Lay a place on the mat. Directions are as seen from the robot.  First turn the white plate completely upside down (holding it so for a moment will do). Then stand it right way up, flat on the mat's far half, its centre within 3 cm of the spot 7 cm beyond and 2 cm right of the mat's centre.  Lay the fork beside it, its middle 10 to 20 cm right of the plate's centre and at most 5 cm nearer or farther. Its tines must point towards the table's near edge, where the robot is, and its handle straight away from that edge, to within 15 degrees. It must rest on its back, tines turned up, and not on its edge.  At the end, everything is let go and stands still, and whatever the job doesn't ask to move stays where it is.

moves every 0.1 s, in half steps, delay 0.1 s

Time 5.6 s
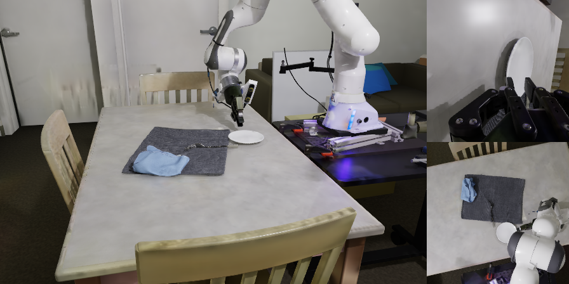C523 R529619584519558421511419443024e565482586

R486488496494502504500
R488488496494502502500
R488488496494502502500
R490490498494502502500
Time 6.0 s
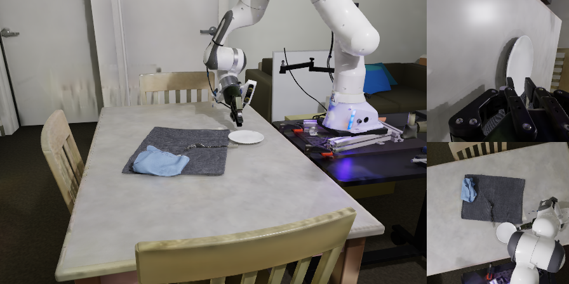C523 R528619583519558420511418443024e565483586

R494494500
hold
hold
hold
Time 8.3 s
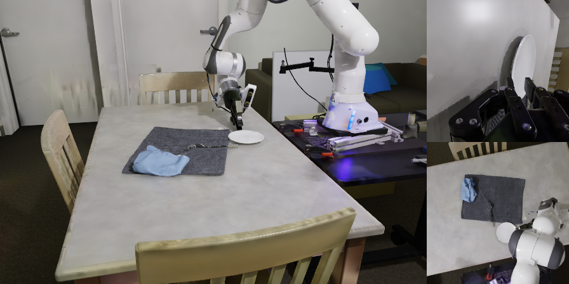C523 R528622582518555418511416447024e562487587

R496522506
R496524506
R496526506
R496528506
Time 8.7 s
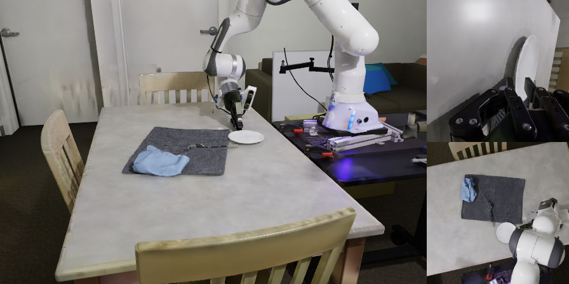C523 R528624582518554418511416447024e561488588

R496528506
R500500500500500500500
hold
hold
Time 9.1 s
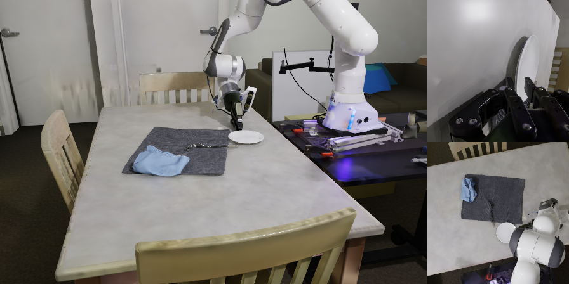C523 R528624582518554417511416448023e561489588

hold
hold
hold
R502500504
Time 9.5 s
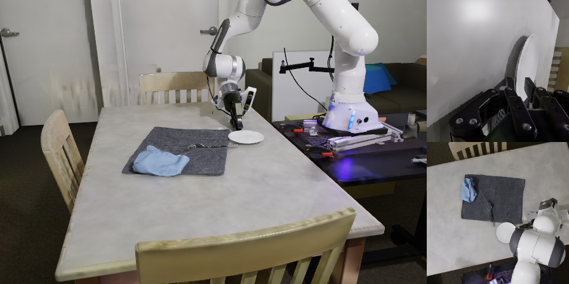C523 R528624582518553417511415448024e561489588

hold
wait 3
R506504494506500500500
R508506488508500502500
R512506478508500500500
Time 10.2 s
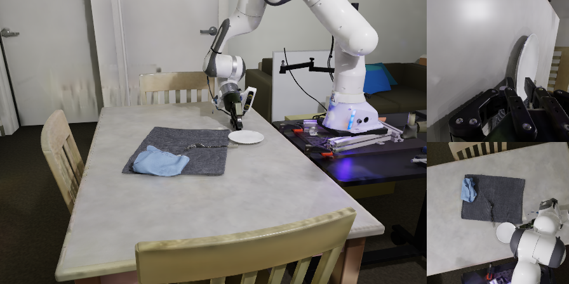C523 R528624582518553417511415448024e561488588

R514506468508500500500
R516504466506500500500
R516504468
R514504476
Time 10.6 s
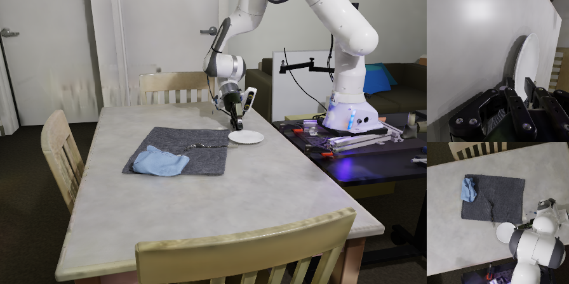C523 R528624579518555418512416447024e562487588

R512504484
R510504488
R510504490
R508504490
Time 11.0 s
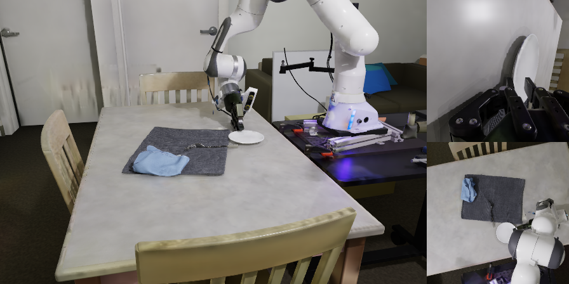C523 R529625578518555419513417446024e562486587

R506504490
R506504492
R504504492
R504504492
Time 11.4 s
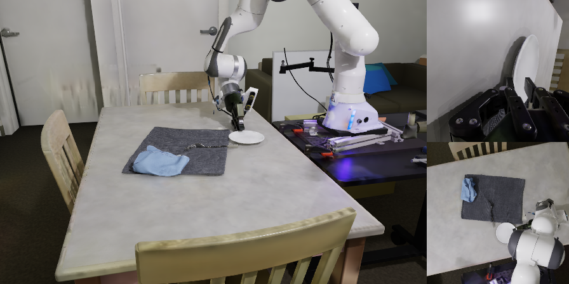C523 R529625578518556419513417446024e563486586

R504504492
R504504488
R504504484
R504504486
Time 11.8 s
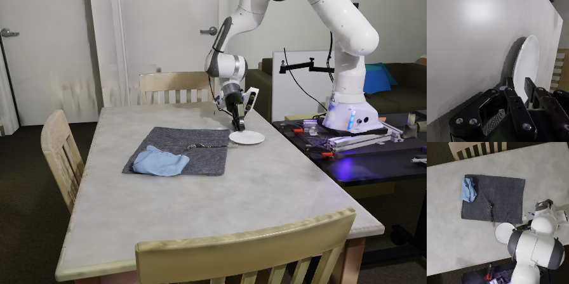C523 R530625577518556419512417446024e563485586

R502504488
R500504492
R500504494
R498504496
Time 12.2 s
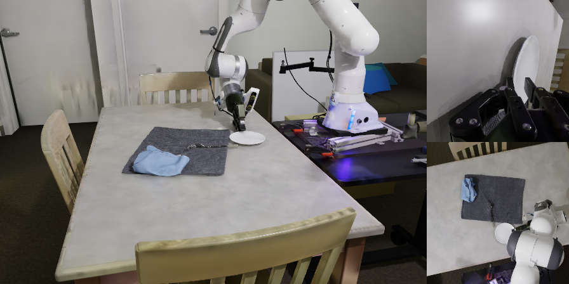C523 R530625576518556419512417445024e563485585

R498504496
R498504496
R498504496
R498504496500502500477
R498504496500502500477
R498502496500502500480
R496498500500500500489
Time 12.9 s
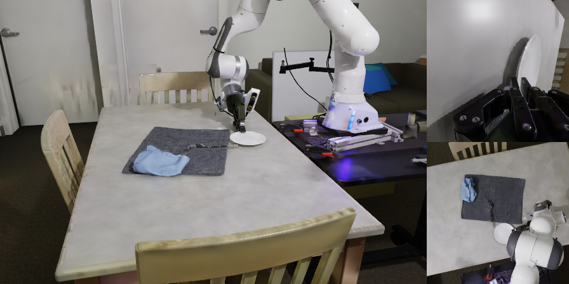C523 R530625575517556419511417445009e563485585

R496496504500500500494
R496496504500500500494
R496496504500500500494
R496496504
R496496504
R496496504
R496496504
R498498504
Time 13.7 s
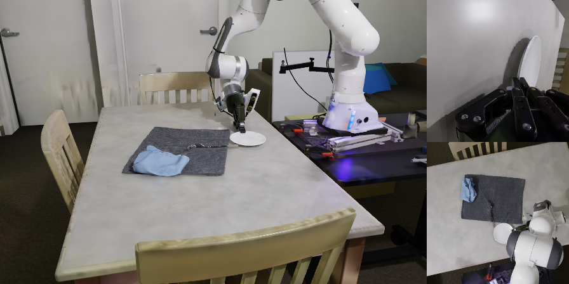C523 R530625575517556419511417445006e563485585

R500498504
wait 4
R502486500
R502474500
R498446502504498500495
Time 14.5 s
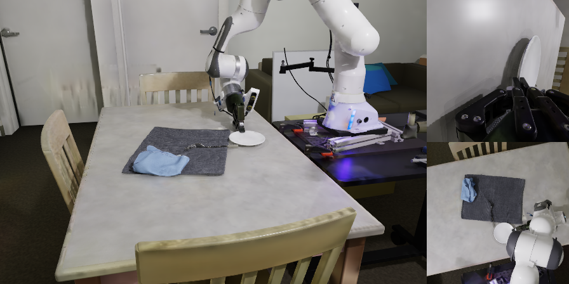C523 R530625576517557419511418444006e564484585

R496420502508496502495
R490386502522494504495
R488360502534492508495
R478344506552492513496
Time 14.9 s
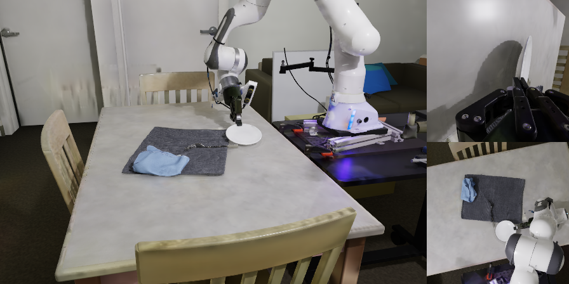C523 R526617578517562423512421440005e569478583

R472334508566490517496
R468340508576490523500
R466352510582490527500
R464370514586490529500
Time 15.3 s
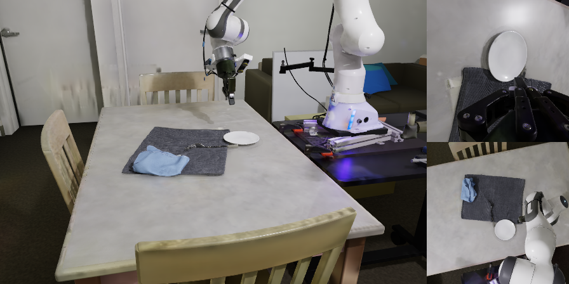C523 R518594582516584449520446418000e589461578

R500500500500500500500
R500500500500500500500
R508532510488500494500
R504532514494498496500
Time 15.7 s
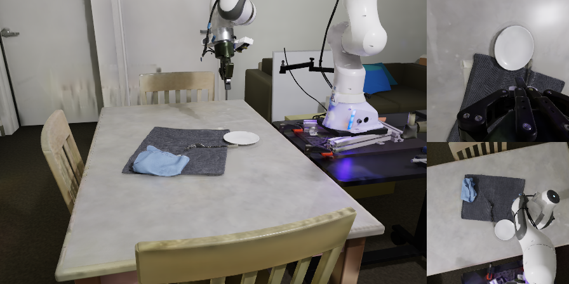C523 R515583583511594467523465409000e605455578

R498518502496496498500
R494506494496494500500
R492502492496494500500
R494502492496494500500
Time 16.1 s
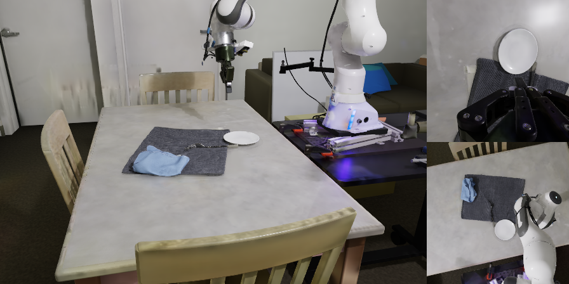C523 R516586585512593466522464409000e602456577

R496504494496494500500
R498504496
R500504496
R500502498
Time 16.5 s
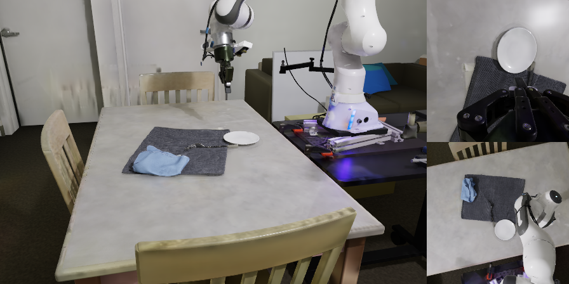C523 R515586584513593465524463410000e601456577

hold
hold
hold
hold
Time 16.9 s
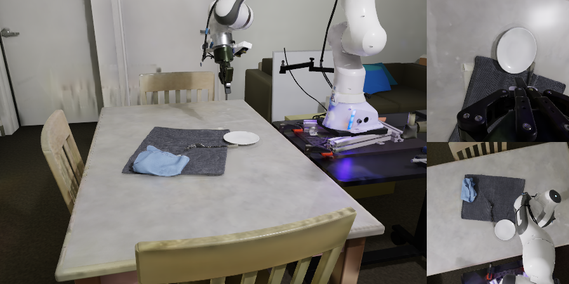C523 R515587584513593465524462411000e600456577

hold
hold
hold
R508510500490506498523
R516524500482510496523
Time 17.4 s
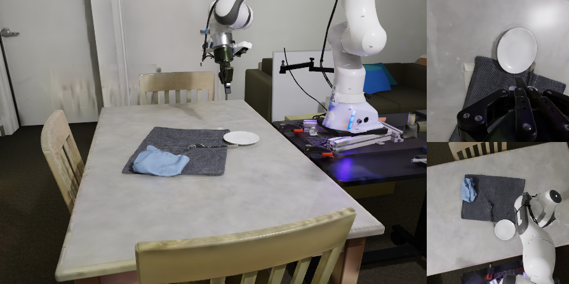C523 R515587584513592464524462411002e600456577

R528552504468518494520
R538578509456524493511
R548606511446530491500
R554626511438532491500
